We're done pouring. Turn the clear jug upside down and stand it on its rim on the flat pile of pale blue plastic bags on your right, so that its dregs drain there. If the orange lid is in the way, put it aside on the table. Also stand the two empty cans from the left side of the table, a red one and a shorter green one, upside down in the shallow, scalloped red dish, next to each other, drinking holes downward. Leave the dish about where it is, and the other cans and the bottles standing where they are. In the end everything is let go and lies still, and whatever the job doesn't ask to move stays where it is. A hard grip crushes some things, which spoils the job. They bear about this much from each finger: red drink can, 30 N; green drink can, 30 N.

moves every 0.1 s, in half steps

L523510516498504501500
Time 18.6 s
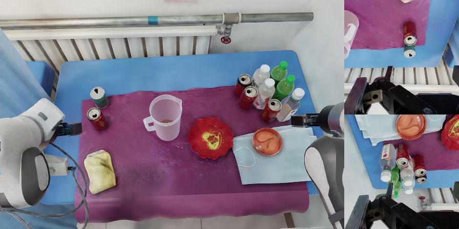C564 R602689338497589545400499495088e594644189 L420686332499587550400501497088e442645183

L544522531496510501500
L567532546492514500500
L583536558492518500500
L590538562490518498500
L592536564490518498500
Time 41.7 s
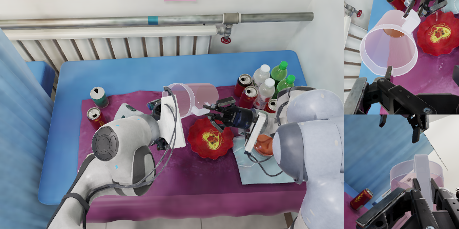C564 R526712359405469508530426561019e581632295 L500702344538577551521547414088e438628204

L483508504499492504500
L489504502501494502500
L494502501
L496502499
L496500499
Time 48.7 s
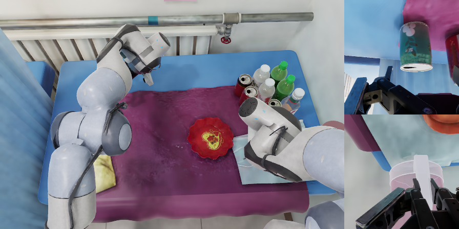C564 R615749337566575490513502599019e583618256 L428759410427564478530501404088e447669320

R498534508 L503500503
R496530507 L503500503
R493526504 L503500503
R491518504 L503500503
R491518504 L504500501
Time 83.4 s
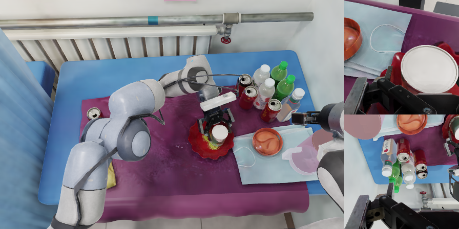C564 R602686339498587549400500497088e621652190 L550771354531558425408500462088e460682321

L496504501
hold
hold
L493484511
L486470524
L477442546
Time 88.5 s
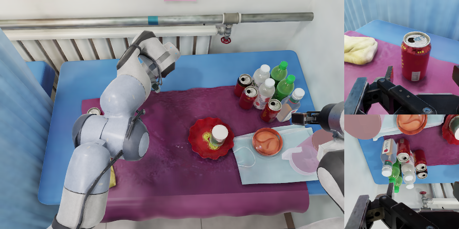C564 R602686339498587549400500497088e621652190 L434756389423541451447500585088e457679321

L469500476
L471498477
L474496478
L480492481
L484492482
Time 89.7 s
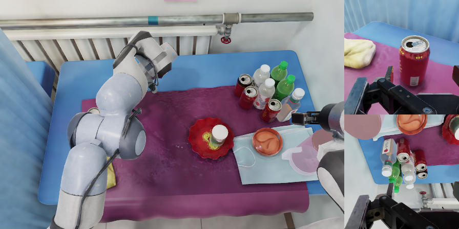C564 R601686339498587549400500497088e621652190 L431754388423541452447500585088e455675320

L494504482
L498510483
L501512486
L501514486
L501512488
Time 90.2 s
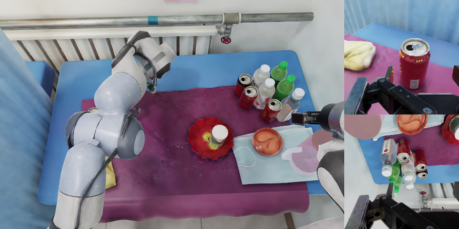C564 R601686339498587549400500497088e621652190 L430754387423541452447500585088e455674320

L501512488
L501512488
L501512488
L501512488
L501512488
L502510490
L502508492
L503504497
hold
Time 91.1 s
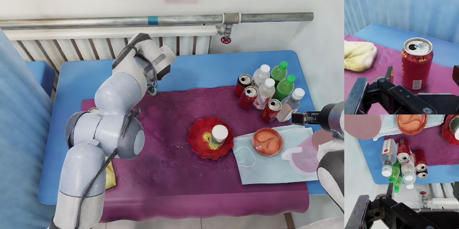C564 R601686339498587549400500497088e621652190 L430755386422540451447500585088e454673320

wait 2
L479514485
L455526471
L455524471
L443524462
L438524459
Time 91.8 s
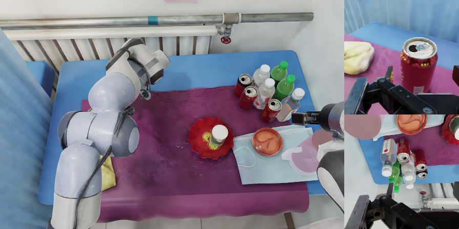C564 R601686339498587549400500497088e621652190 L423760382423540451446501584088e451670319

L454516467
L456514467
L460512470
L465510475
L470508481
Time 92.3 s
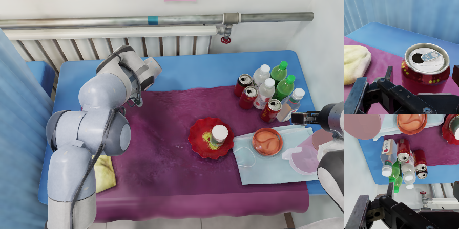C564 R601686339498587549400500497088e621652190 L415764376423541450446501584088e446666318

L478504489
L483500494
L490498498502504500476
L494496501502502500476
L495496503501502502477
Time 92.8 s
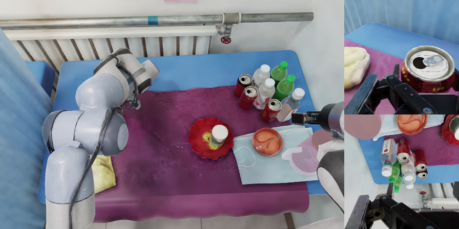C564 R601686339498587549400500497088e621652190 L413765374423541451447501585068e445664317

L495496503501502502494
L495498503
L495498503
L495496505
L495496505
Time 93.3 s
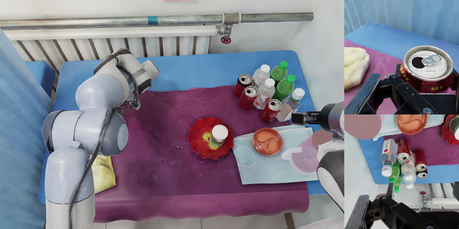C564 R601686339498587549400500497088e621652190 L413765374423541451447500585065e445663317

L497496503
L497496503
L497498503
L503476507
L506456508
L514442511500502490500
L518436512499502479500
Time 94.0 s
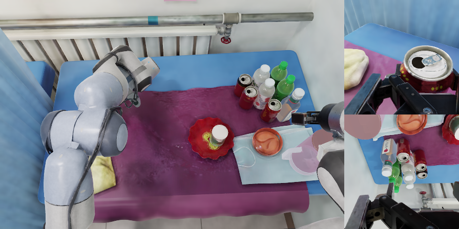C564 R601686339498587549400500497088e621652190 L414761377423543453448499585065e444661316

L524454512496504464500
L527476508495502452500
L529498507495502441500
L532510505494502439500
L534514506496504439500
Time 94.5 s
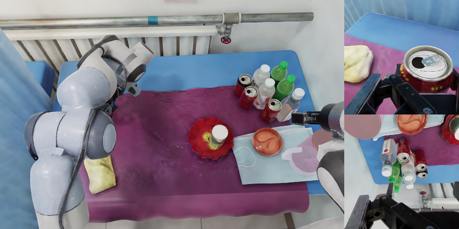C564 R601686339498587549400500497088e621652190 L418756381435562456453512587065e439652311

L537516509496506439500
L539516509498508440500
L540514511500510440500
L540512511501512441500
L540512511504512439500
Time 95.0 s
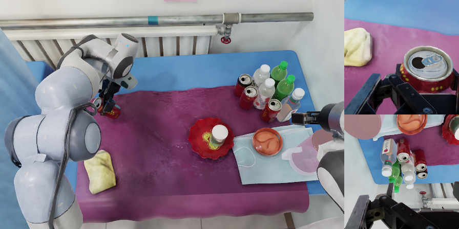C564 R601686339498587549400500497088e621652190 L424759384458582461465525590065e432647307

L539512511506512440500
L538512513507514442500e469474472
L538512513509514443500e469476474
L540510515511516443500
L540510515513516445500
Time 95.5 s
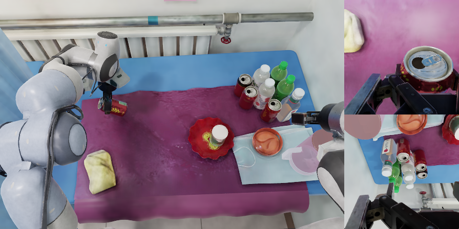C564 R601686339498587549400500497088e621652190 L430763387484594470483527595065e425644303

L539510517515516446500
L539510519517516444500
L539512519519516445500
L536512521520516447500
L536512523522516448500
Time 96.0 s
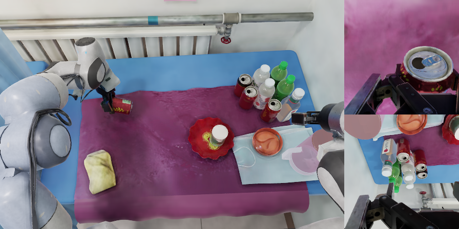C564 R601686339498587549400500497088e621652190 L436766390512598481501519598065e417642299

L537512525524516448500
L539514527524516448500
L532530528521514456500
L528542529517510463500
L526548531513506470500
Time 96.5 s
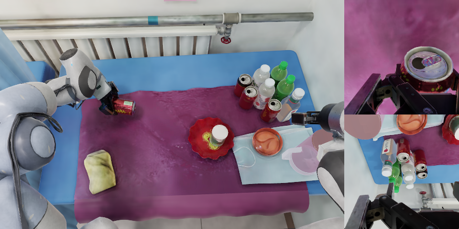C564 R601686339498587549400500497088e621652190 L440771392531595491513505599065e409644297

L522536528510502476500
L518528527506500481500
L515520524504500484500
L511516523503500486500
L509516525503500488500
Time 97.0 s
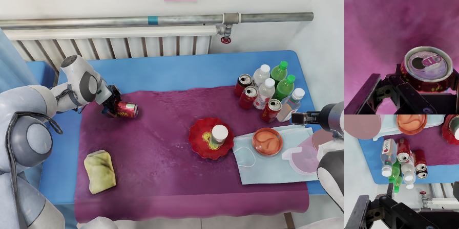C564 R601686339498587549400500497088e621652190 L442776392536593492514503599065e406648299

L506518526505500489500
L504516526505500489500
L504518526505500489500
L503520523502500490500
L501518523502498490500
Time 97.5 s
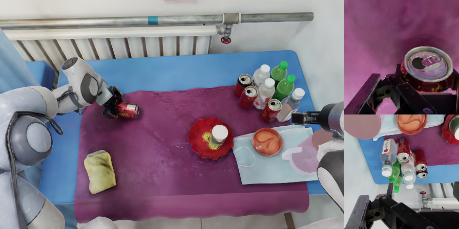C564 R601686339498587549400500497088e621652190 L443779392537593493515502599065e406649300

L498514524502498492500
L498510524502500492500
L498506524502500492500
L498504526504500493500
L498504526504500493500
L498506524504500493500
L498506524502500492500
L498506524502500492500
L498506524502500492500
L498506524502500492500
L498506524502500492500
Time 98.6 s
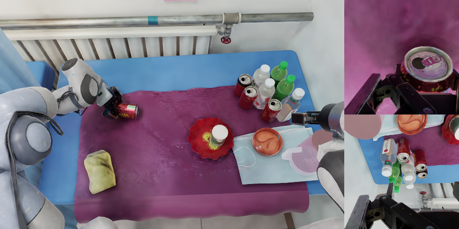C564 R601686339498587549400500497088e621652190 L442780392537592493514501599065e405650301

L501504523502500492500
L504504519501500494500
L505502514
L506498508
L505496505
